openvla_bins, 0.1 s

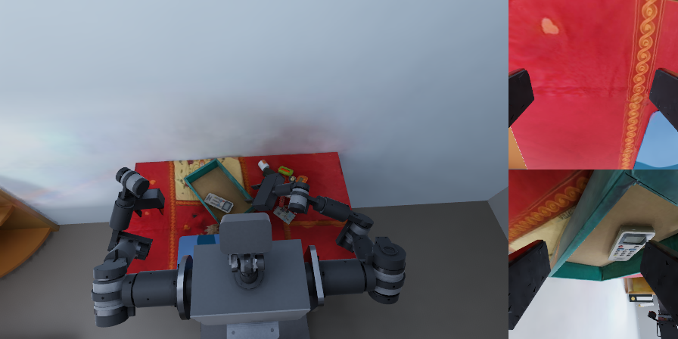R -13 110 1317, -63 15 77, -40 79 -48, 65. L -444 185 1278, 2 55 84, 100 -9 3, 86. Camera 1268, -2 -53 -85

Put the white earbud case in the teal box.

142 130 131 128 128 129 188 128 128 128 128 128 128 255
